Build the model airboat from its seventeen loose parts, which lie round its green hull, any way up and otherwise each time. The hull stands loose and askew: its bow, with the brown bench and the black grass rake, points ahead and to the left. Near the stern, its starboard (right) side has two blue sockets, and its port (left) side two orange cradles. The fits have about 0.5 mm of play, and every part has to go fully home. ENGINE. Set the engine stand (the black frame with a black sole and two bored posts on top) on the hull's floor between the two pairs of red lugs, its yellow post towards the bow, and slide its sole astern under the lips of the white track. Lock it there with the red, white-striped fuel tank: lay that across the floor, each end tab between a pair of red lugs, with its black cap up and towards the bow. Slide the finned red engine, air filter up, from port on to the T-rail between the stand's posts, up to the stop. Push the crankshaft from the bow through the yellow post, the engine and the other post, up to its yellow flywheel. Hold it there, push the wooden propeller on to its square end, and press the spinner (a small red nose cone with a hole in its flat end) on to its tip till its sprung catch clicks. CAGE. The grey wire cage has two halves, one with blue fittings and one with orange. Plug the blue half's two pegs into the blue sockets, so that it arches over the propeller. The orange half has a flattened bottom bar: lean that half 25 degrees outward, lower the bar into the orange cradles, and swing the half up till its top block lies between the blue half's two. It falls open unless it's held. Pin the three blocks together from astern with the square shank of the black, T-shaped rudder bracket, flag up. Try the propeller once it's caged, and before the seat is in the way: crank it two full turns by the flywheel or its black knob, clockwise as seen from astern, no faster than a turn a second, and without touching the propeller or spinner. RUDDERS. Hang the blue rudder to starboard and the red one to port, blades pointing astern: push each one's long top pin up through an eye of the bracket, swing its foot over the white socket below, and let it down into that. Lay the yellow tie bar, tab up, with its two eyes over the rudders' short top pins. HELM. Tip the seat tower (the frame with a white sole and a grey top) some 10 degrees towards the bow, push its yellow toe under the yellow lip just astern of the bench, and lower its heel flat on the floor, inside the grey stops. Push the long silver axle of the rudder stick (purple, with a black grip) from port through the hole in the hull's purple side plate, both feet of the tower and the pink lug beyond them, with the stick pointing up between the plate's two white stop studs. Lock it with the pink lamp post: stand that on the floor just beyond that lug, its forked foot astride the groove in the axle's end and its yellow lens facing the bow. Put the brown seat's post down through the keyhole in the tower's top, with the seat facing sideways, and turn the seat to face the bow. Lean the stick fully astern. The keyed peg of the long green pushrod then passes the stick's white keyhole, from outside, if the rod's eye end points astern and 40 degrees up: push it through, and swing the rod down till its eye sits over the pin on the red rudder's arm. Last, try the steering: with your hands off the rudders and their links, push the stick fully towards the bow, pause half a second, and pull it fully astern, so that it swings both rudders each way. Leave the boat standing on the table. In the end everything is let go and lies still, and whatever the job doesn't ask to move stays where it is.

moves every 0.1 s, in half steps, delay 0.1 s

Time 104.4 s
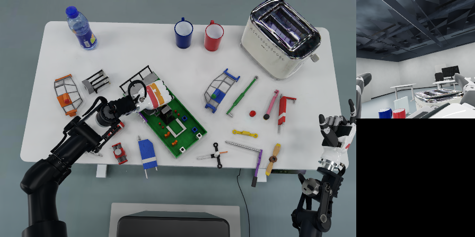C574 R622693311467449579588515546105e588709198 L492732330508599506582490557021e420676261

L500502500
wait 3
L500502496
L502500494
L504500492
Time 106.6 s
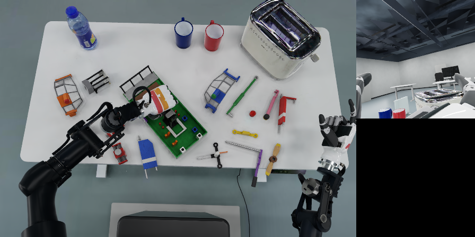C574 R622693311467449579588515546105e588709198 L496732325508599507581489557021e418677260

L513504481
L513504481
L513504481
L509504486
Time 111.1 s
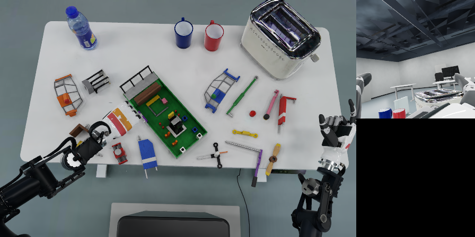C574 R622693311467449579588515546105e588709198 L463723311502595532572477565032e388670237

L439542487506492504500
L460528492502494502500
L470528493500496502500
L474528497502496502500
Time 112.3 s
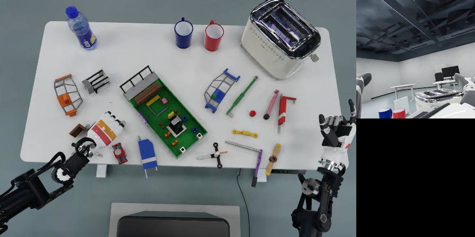C574 R622693311467449579588515546105e588709198 L450737307499594535569475568032e386670233

L490498508
L494496506
L496500502
L496500502
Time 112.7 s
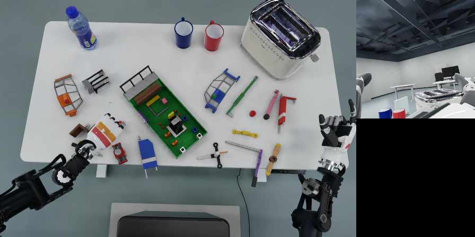C574 R622693311467449579588515546105e588709198 L449737308498593538568474568032e386669234

L496500502
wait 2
L496512506
L495524512498500500500
L500528510
L504526508
L504526506e513504519
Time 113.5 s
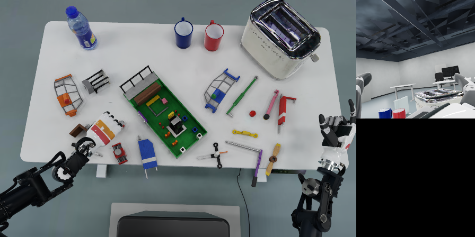C574 R622693311467449579588515546105e588709198 L447741311498593538568474568032e387671235

L504526504e513502521
L507502514
L506498508
L504500500500500500470
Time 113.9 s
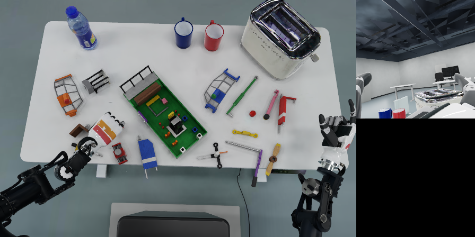C574 R622693311467449579588515546105e588709198 L447744312498593537568474568032e389671238

L504500500500500500470
L504500500500500500490
L504500500500500500490
L502500500500500500490
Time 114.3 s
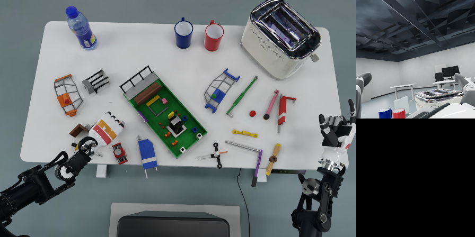C574 R622693311467449579588515546105e588709198 L448744312497593537568475568013e389671238

L502486500
L502474500
L498456500
L496446502
L494462504
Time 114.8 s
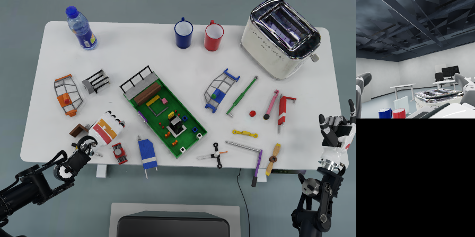C574 R622693311467449579588515546105e588709198 L449739311498593536569475568013e388669237

L494484504
L496498502
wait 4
L523486511492500490490
L547472520481500483490
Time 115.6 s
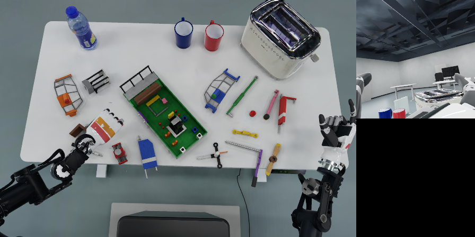C574 R622693311467449579588515546105e588709198 L449736312499593535568475569013e387666237

L551470522485502485490
L555472522485502485490
L559472523481502481490
L553472522485502485490
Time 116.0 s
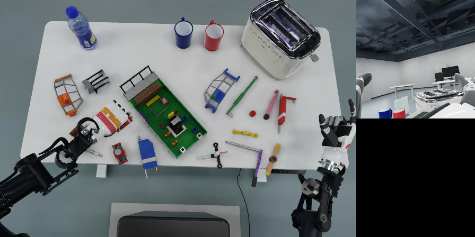C574 R622693311467449579588515546105e588709198 L458730316510597523565476573013e390666241

L555482522483502485490
L565486523479502479490
L553488520485502485490
L555500518485502485490
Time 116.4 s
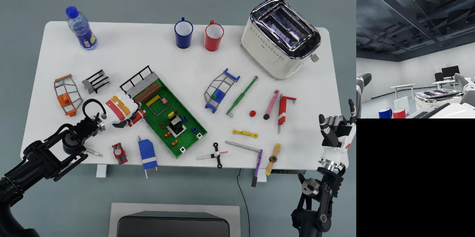C574 R622693311467449579588515546105e588709198 L469726321523597509562478575013e396668248

L565508521479500479490
L553508516485502485490
L555514516485502487490
L559520521479500481490
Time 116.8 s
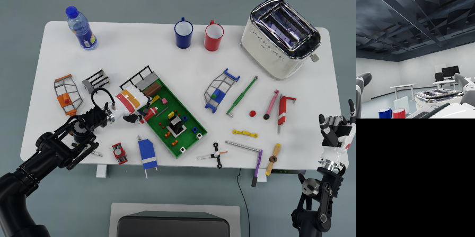C574 R622693311467449579588515546105e588709198 L478728324533594499560480578013e403672253

L555518516483502485490e553536522
L548520510487502489490
L544528502487502489490
L540528498488502491490
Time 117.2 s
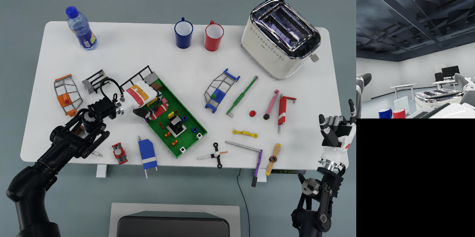C574 R622693311467449579588515546105e588709198 L488731328543589488558483580013e413677257

L534520501490500490490
L522512499494500494490
L516514493
L512516489
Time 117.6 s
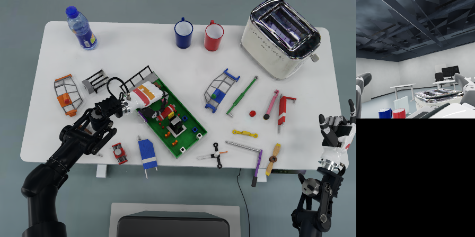C574 R622693311467449579588515546105e588709198 L492734329547587484557484580013e418680258

L510518490
L508516490
L508514490
L508514490
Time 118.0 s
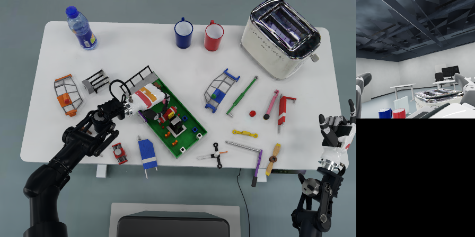C574 R622693311467449579588515546105e588709198 L493735328547587484557484580013e419681258

L508516490
L508514492
L504508494
L502506496
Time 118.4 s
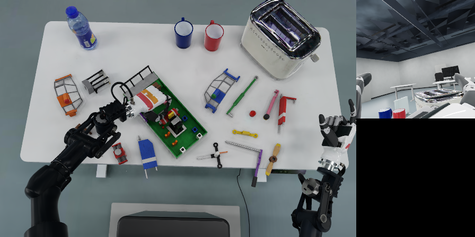C574 R622693311467449579588515546105e588709198 L494737327547587484557484580013e419682258

L500506496
L500506496
L500504498
hold
hold
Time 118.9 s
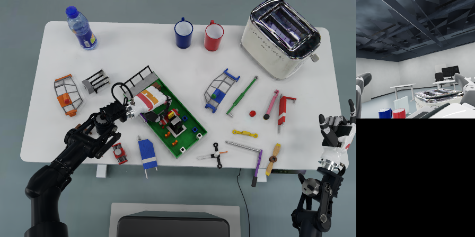C574 R622693311467449579588515546105e588709198 L494737326547587484557484580013e419682258

hold
L502506498
L502510496498500498490
L502514496
L502512500
L502512500
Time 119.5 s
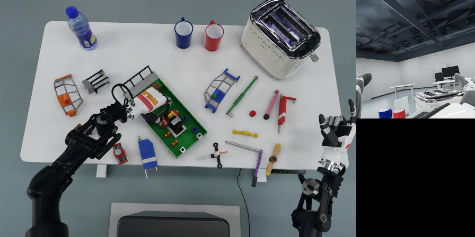C574 R622693311467449579588515546105e588709198 L494740326548586483557484580013e420683257

L502512500
L500514498
L500512498
L500512498
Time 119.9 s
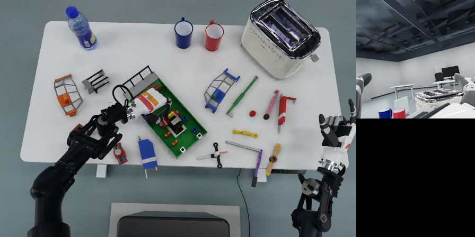C574 R622693311467449579588515546105e588709198 L494742326548586483557484580013e421684257

L500514498
L500514500
L500510500
L500506500
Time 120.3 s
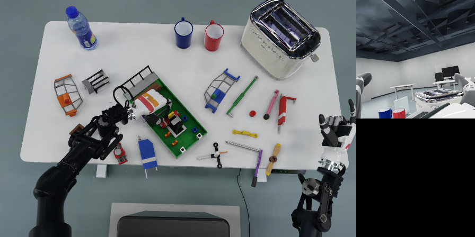C574 R622693311467449579588515546105e588709198 L494744326548586483557484580013e423685257

hold
hold
hold
L500502498500500500523
L500502498500500500523
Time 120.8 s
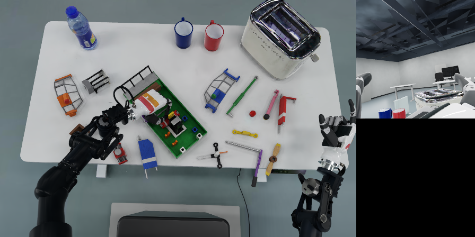C574 R622693311467449579588515546105e588709198 L494744326548586483557484580013e423686257

L500500500500500500515
L500498500500500500505
hold
hold
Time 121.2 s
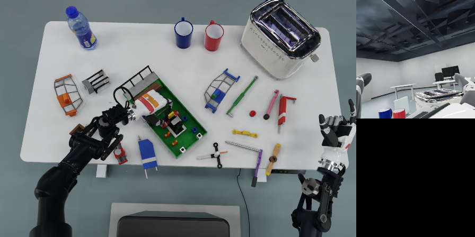C574 R622693311467449579588515546105e588709198 L495744326548586483557484580027e423686257

hold
L492486504
L484472507
L474462507500498500500
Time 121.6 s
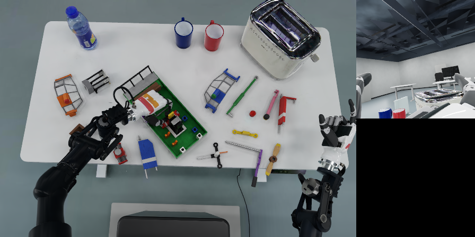C574 R622693311467449579588515546105e588709198 L494743325548586482558485580027e420684257

L470458505500494500500
L459462486500482500509
L450464466500472500509
L452482462498476500506
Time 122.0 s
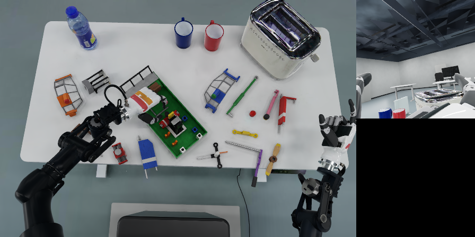C574 R622693311467449579588515546105e588709198 L487734323550586488548485586032e410681253

L448490460498474500500
L446492456498468500500
L458496462498478500500
L458500462498476500500
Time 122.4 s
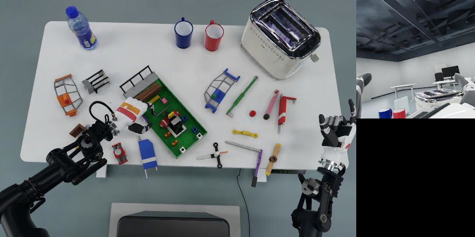C574 R622693311467449579588515546105e588709198 L479732316551586496532485594032e399680245

L450498456498468500500
L462504462496478500500
L460504462498476500500e474508457
L450498458498468500500e474510451
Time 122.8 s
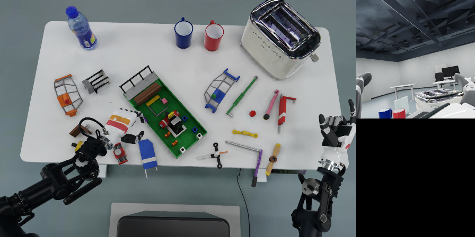C574 R622693311467449579588515546105e588709198 L470731310551586507513485598032e393680237

L464508456496478498500
L462508458496478500500
L452504454498468500500
L464504464498476500500
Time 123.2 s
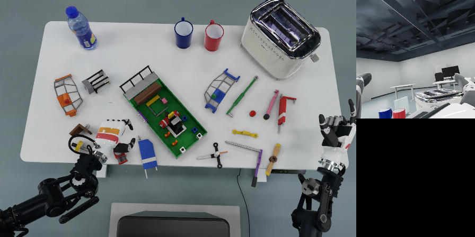C574 R622693311467449579588515546105e588709198 L462727305549585519495482598033e392686225

L465542435486474499500e561628345
L469544431486474495500
L481540435488476491500
L482526457494480494500e560542413
